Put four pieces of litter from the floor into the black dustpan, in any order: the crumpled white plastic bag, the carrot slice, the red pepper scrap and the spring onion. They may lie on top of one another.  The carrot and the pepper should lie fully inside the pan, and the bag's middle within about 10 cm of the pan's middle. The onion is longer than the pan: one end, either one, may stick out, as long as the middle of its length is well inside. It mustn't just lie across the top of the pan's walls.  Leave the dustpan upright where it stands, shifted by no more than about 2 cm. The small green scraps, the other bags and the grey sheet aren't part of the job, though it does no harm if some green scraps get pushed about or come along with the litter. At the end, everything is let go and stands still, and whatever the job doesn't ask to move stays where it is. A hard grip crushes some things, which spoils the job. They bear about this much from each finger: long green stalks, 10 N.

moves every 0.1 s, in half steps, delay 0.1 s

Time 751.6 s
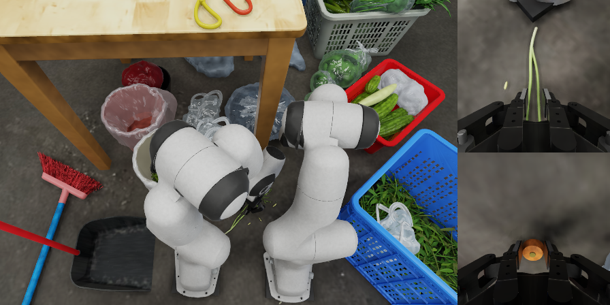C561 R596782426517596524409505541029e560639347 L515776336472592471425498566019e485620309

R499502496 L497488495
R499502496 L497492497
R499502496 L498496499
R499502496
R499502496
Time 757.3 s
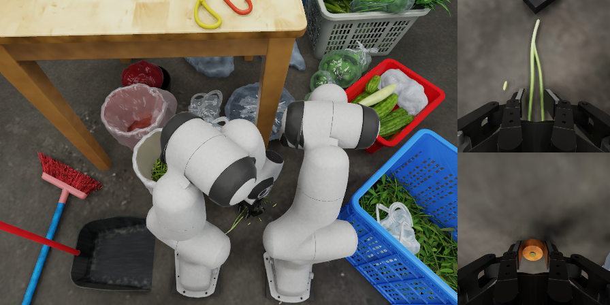C561 R596782426517596524409505541029e560639347 L515782335474592471425500567030e489622316

R499502496 L497492503
R499502496 L496494501
R499502496 L496498501
R499502496 L496500501
R499502496
R499502496 L496502501
R499502496
R499502496 L498500500500500500494
R499502496 L498500500500500500494
R499502496
R499502496 L494502501
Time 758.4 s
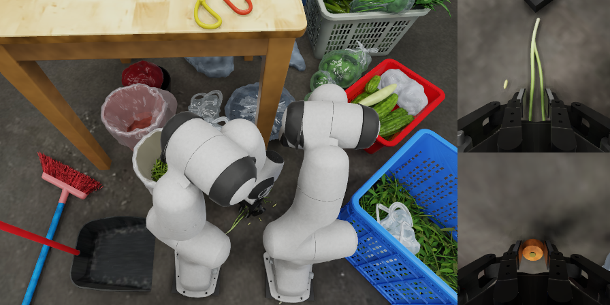C561 R596782426517596524409505541029e560639347 L516783335474592471426500567025e489622316

R499502496 L494502501
R499502496 L494502501
R499502496 L494502501
R499502496 L494502501
R499502496 L494502501
R499502496 L494502501
R499502496 L494502501
R499502496 L494502501
R499502496 L494502501
R499502496 L494502501
R499502496 L494502501
R499502496 L494502501
R499502496 L494502501
R499502496 L494502501
R499502496 L494502501
R499502496 L494502501
R499502496 L496500501
R499502496 L499500502
R499502496 L499500502500498500494
R499502496 L499500502500498500494
R499502496 L498498500
R499502496 L498498499
R499502496
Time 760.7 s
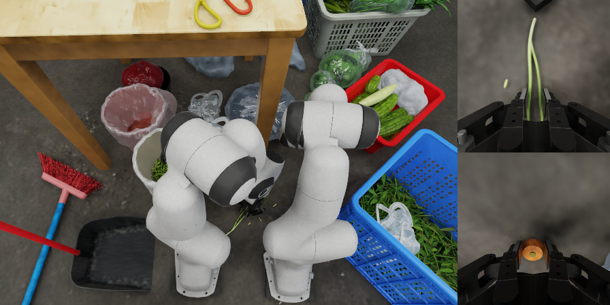C561 R596782426517596524409505541029e560639347 L516782335474592471426500567019e489622316

R499502496
R499502496
R499502496
R499502496
R499502496
R499502496
R499502496
R499502496
R499502496
R499502496 L498496499
R499502496 L498494499
R499502496 L498490499
R499502496 L498486499
R499502496 L498476499
R499502496 L498468499
R499502496 L498450499
R499502496 L499436494
R499502496 L499444494
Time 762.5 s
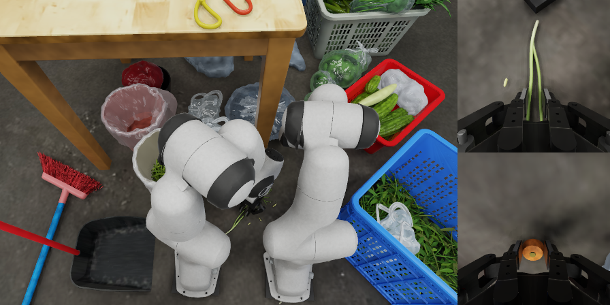C561 R596782426517596524409505541029e560639347 L515780336474592471424499565019e488621314

R499502496 L500456492
R499502496 L499470488498506499500
R499502496 L498480484496506499500
R499502496 L498486482496506499500
R499502496 L500488484498506499500
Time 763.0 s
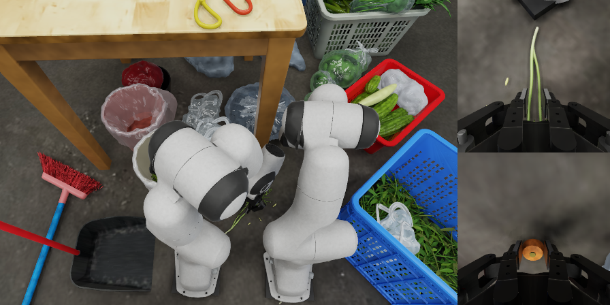C561 R596782426517596524409505541029e560639347 L515776337474592471424499565019e485620309

R499502496 L500490490
R499502496 L501494494
R499502496
R499502496
R499502496
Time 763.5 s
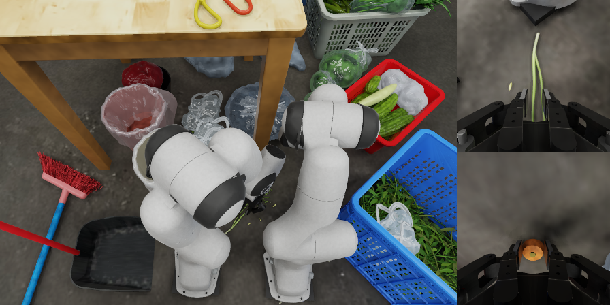C561 R596782426517595524409505541029e560639347 L515774335474592471426500567019e483619306

R499502496
R499502496
R499502496 L501516504500498500514
R499502496 L499526506500496500514
R499502496 L499528506500496500510
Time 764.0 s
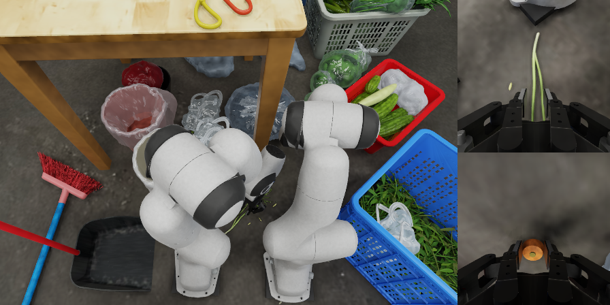C561 R596782426517595524409505541029e560639347 L515774335474592471426500567027e484619306

R499502496 L500536510
R499502496 L501538512502494500500
R499502496 L499540515504494499500
R499502496 L498536517504492499500
R499502496 L497532515502494501500
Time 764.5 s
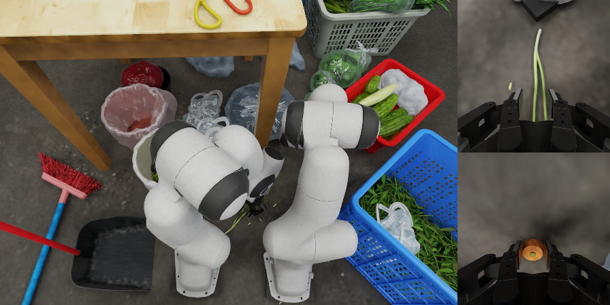C561 R596782426517595524409505541029e560639347 L516777335475592470425501566033e485620309

R499502496 L495530515502494501500
R499502496 L497528515
R499502496 L500526516
R499502496 L500524516
R499502496 L500524516
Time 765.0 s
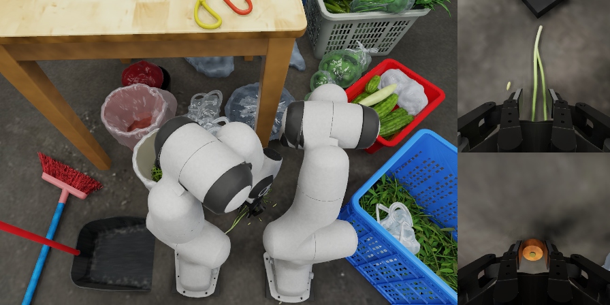C561 R596782426517595524409505541029e560639347 L515780334476592469424502565033e487621312

R499502496 L500522516
R499502496 L500520516
R499502496 L500520516
R499502496 L500518516
R499502496 L500518518
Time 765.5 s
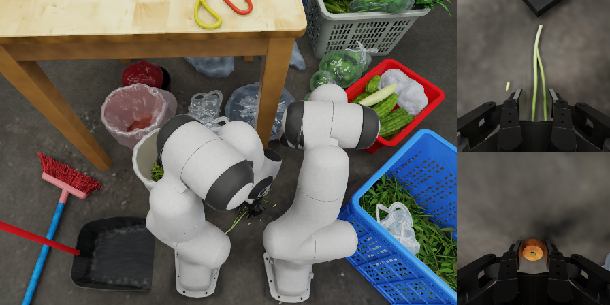C561 R596782426517595524409505541029e560639347 L515781335476592470424502565033e488621314

R499502496 L501516514
R499502496 L504512509502498501492
R499502496 L505506505500500500492
R499502496 L502502501500500500495
R499502496 L499504502
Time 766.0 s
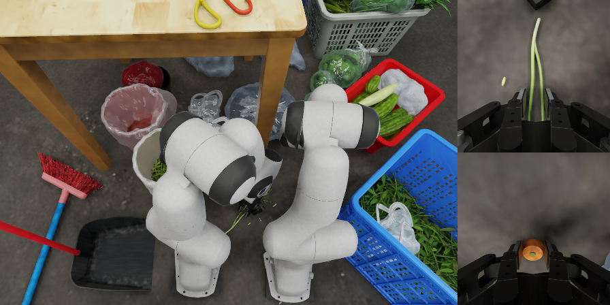C561 R596782426517595524409505541029e560639347 L515783336475592471424500565025e489622316

R499502496 L499504502
R499502496 L499504502
R499502496 L499504502
R499502496 L499504502
R499502496 L499504502
R499502496 L499504502
R499502496 L499504502
R499502496 L499504502
R499502496 L499504502
R499502496 L499504502
R499502496 L499504502
R499502496 L499504502
R499502496 L499504502
R499502496 L499504502
R499502496 L499502502
R499502496
R499502496
R499502494
R499502496 L499502502500498500494
R499502496 L499502502500498500494
R499502496
R499502494 L498500500
R499502496
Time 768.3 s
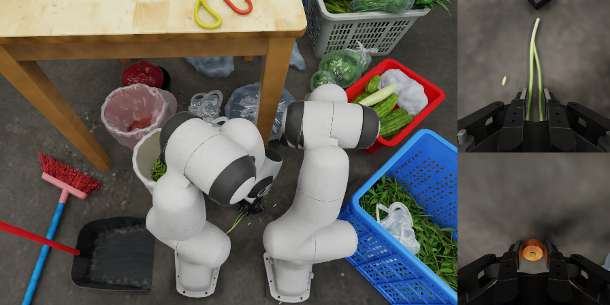C561 R596782426517595524409505541029e560639347 L516782336475592471424500565019e489622316

R499502494
R499502496
R499502496
R499502494
R499502494
R499502496
R499502494
R499502494
R499502494
R499502494
R499502494
R499502494
R499502496
R499502494
R499502496
R499502494 L498498500
R499502494 L498496500
R499502494 L498494500
R499502494 L498490500
R499502494 L498484500
R499502494 L498478500
R499502494 L498470500
R499502494 L498460500
R499502494 L498452499
R499502494 L497444497
R499502494 L499452494
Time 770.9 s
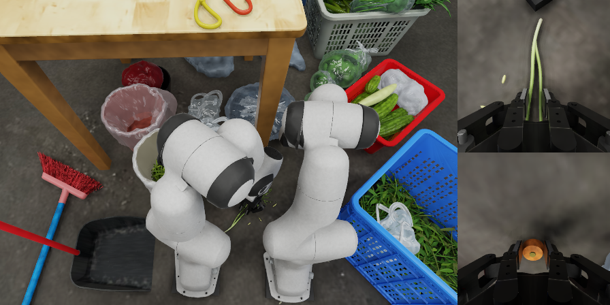C561 R596782426517595524409505541029e560639347 L516780337475592471423499564019e488621314

R499502494 L498462490
R499502494 L499472488
R499502494 L498478484
R499502494 L498480484
R499502494 L498480482
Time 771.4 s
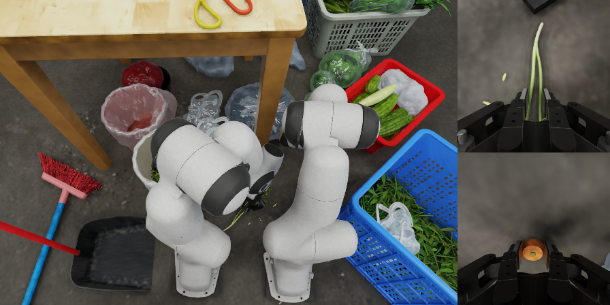C561 R596782426517595524409505541029e560639347 L516777338475592471422499563019e485620310

R499502494 L499482486
R499502494 L498486490
R499502494 L496492493
R499502494 L497498495
R499502494
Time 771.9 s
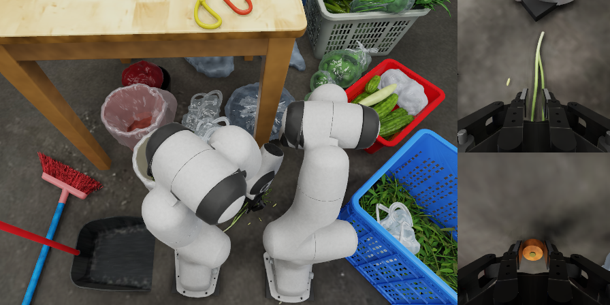C561 R596782426517595524409505541029e560639347 L515774337475592470423500564019e484619307

R499502494
R499502494 L502504501
R499502494 L502504501
R499502494 L502504501
R499502494 L502504501
R499502494 L502504501
R499502494 L502504501
R499502494 L502504501
R499502494 L502504501
R499502494 L502504501
R499502494 L503504503
R499502494 L503502503
R499502494 L505502505
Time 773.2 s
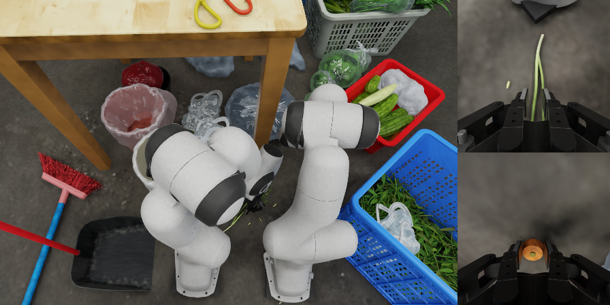C561 R596782426517595524409505541029e560639347 L515775336475592470423500564019e484619306

R499502494 L503500505
R499502494 L503500503
R499502494
R499502494
R499502494
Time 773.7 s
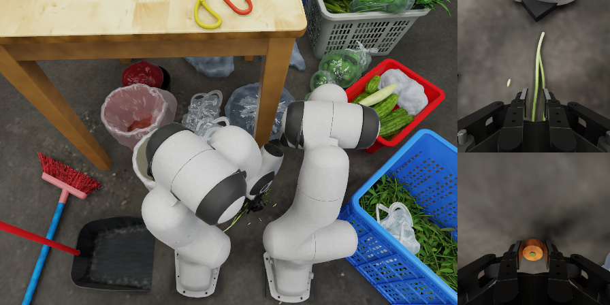C561 R596782426517595524409505541029e560639347 L515775336476592470423500564019e484619307

R499502494
R499502494 L497510507502502500514
R499502494 L499520513504504499514
R499502494 L497520513502504500511
R499502494 L493524512502504500500
R499502494 L493526512
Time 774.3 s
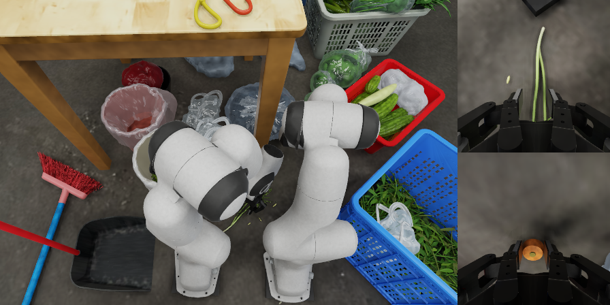C561 R596782426517595524409505541029e560639347 L516777337477593472424501565033e485620309

R499502494 L493524512502504500500
R499502494 L492520510
R499502494 L494516510
R499502494 L494514510
R499502494 L494512510
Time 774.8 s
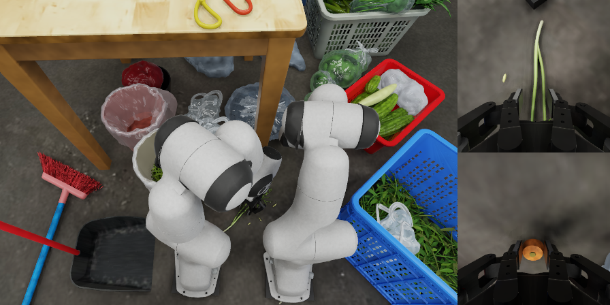C561 R596782426517595524409505541029e560639347 L516780338477593472425501566033e487621313

R499502494 L494512508
R499502494 L494510508
R499502494 L494510508
R499502494 L494508508
R499502494 L494506508
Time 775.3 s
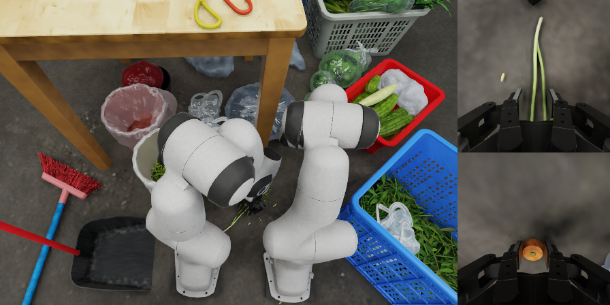C561 R596782426517595524409505541029e560639347 L516782338477593472425502566033e488622315

R499502494 L494504508
R499502494 L494504508
R499502494 L494502508
R499502494 L495502505
R499502494 L497502503502500501491
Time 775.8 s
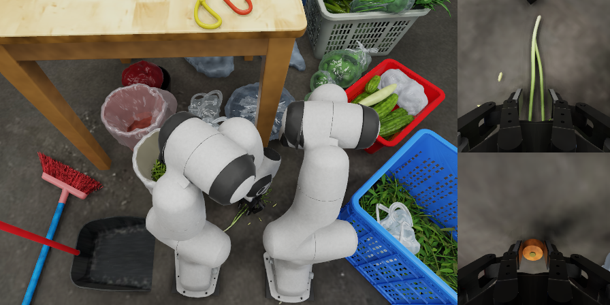C561 R596782426517595524409505541029e560639347 L516783339477593472425501567033e488622317

R499502494 L498500500502500501491
R499502494 L500500500500500502494
R499502494
R499502494
R499502494
R499502494
R499502494
R499502494
R499504494
R499502494
R499502494
R499502494
R499502494
R499502494
R499502494
R499502494
R499502494
R499502494
R499502494 L498498499
R499502494
R499502494
R499502494 L498498499500500500494
R499504494 L498498499500500500494
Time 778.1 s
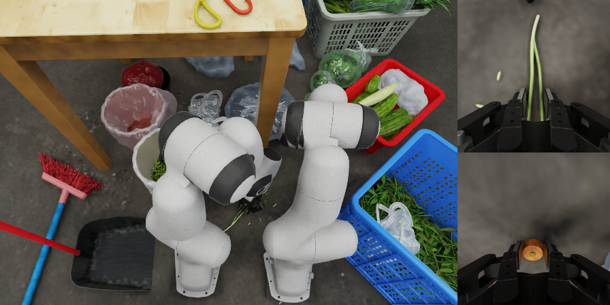C561 R596782426517595524409505541029e560639347 L516783339476593473426500567023e488622317

R499504494
R499504494 L496498499
R499504494 L496498499
R499504494 L496498499
R499502494 L496498499
R499504494 L496498499
R499504494 L496498499
R499504494 L496498499
R499504494 L496498499
R499504494 L496498499
R499504494 L496498499
R499504494 L496498499
R499504494 L496498499
R499504494 L496498499
R499504494 L496498499
R499504494 L496498499
R499504494 L496498499
R499504494 L496498499
R499504494 L496498499500498500506
R499504494 L496498499500498500506
R499504494 L498498499
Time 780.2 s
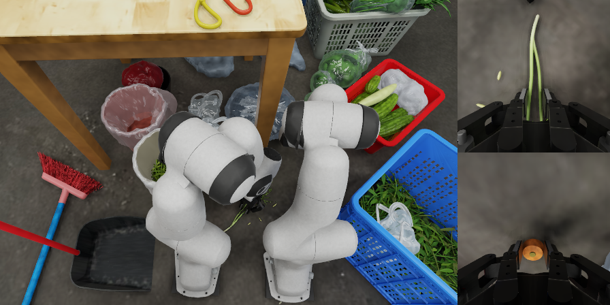C561 R596782426517595525409505541028e560639347 L516782339476593473425500567023e488622317

R499504494 L499498496
R499504494 L501498494
R499504494 L501498494
R499504494 L501498494
R499504494 L501498496
R499504494 L501498496
R499504494 L501498496
R499504494 L501498496500502500494
R499504494 L501498496500502500494
R499504494
R499504494
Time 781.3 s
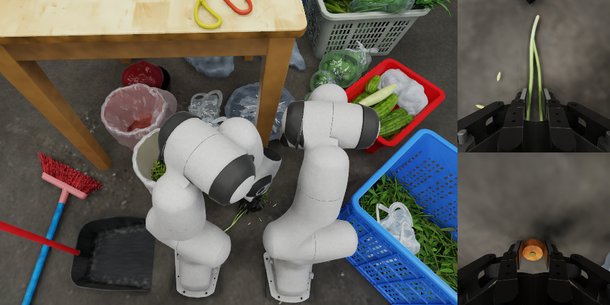C561 R596782426517595525409505541028e560639347 L515782339476593473425500567019e488622316

R499504494
R499504494
R499504494
R499504494
R499504494
R499504494
R499504494
R499504494
R499504494
R499504494
R499504494
R499504494
R499504494
R499504494
R499504494
R499504494
R499504494 L500496502
R499504494 L500494502
R499504494 L500488502
R499504494 L500482500
R499504494 L500474500
R499504494 L500468500
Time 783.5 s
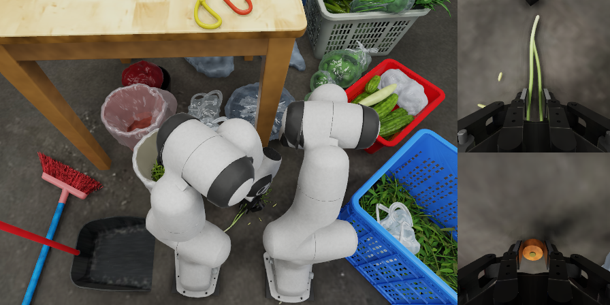C561 R596782426517595525409505541028e560639347 L515782339476593473425500566019e488622315

R499504494 L498462500
R499504494 L498458500
R499504494 L498468499
R499504494 L498478499
R499504494 L497490497
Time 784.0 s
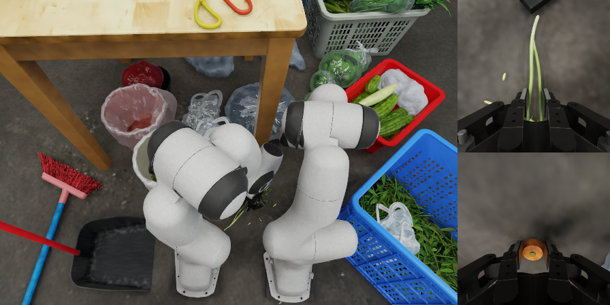C561 R596782426517595525409505541028e560639347 L516776339476593473425500566019e484620309

R499504494 L494496493
R499504494 L494500493
R499504494 L494500493
R499504494 L497498495
R499504494 L498498499
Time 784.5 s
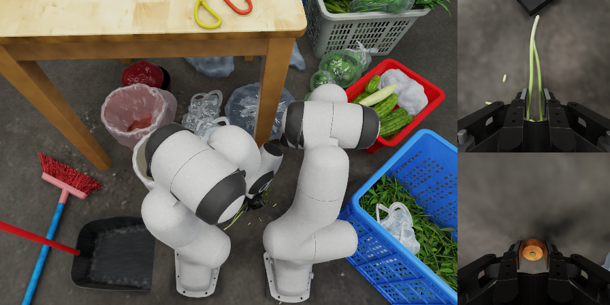C561 R596782426517595525409505541028e560639347 L515775339476593473425500566019e484619307

R499504494
R499504494
R499504494
R499504494
R499504494
R499490494 L498486500
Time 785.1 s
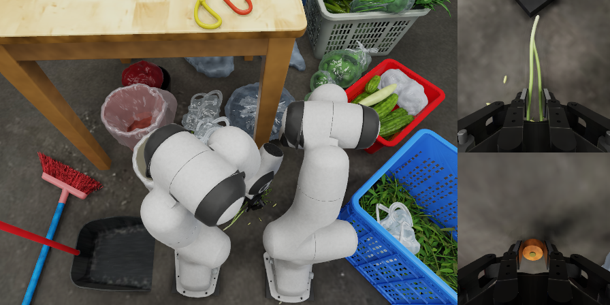C561 R596782426517595525409505541028e560639347 L515774338476593473426500567019e483619306

R499476494 L498470500500498500500
R492454483496490501490 L492428500495492497500
R485430473494480499490 L485390499494488493500
R482426467492474500490 L482376504494484491500
R480430459492472500490 L480374509495484487500
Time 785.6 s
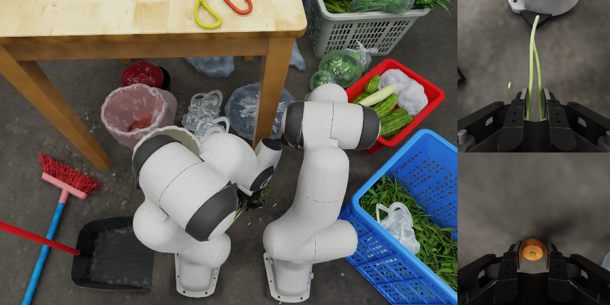C561 R596780426516596523407507536028e560637345 L514766337477592468423503564019e478618298

R477440454494472501490 L480382509495482487500
R482454459496476501490 L483412506495486489500
R482462459496476501490 L483416508493484487500
R480466459494474501490 L484416510491482488500
R478468460494472501490 L482408512489480486500
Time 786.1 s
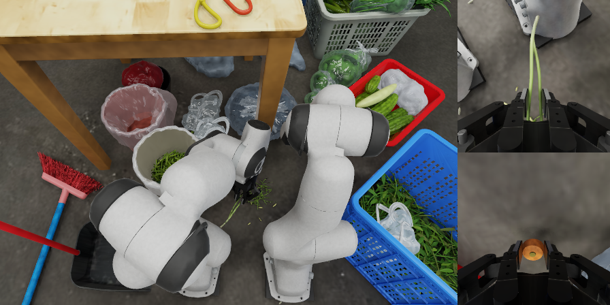C561 R593775421514597521403509522028e560632338 L510747337486592462417511555019e466620278

R482468465496478501490 L487422515491482488500
R481466463496476501490 L487420522490480486500
R481466461496474501490 L488416526488478482500
R478466460497470503490 L485408530487474480500
R483466465499478502490 L488430527490480484500
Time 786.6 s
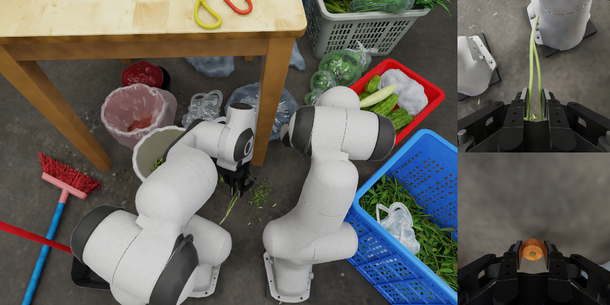C561 R591774417511598518401510507028e561630335 L507732339499589455413522544019e461623270

R483466463497476503490 L488432536492478483500
R483468463496476501490 L490438537490478482500
R481468463496474501490 L489438542490478482500
R482468467498480500490 L490450537492482485500
R484470469499482502490 L490458537493484487500
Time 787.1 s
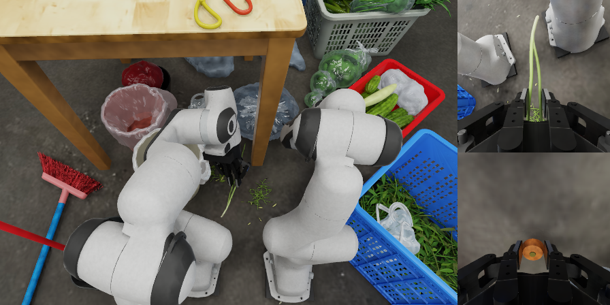C561 R588773412508598516401509492028e563628331 L505720343516586451411534531019e459624268

R487470470500482502490 L492468535493484487500
R487470472500484502490 L491472533493486489500
R490472474500486502490 L489478533494488491500
R488472476500488502490 L491480531494488493500e489490531
R489472478500490502490 L490484529492490494500e487490534
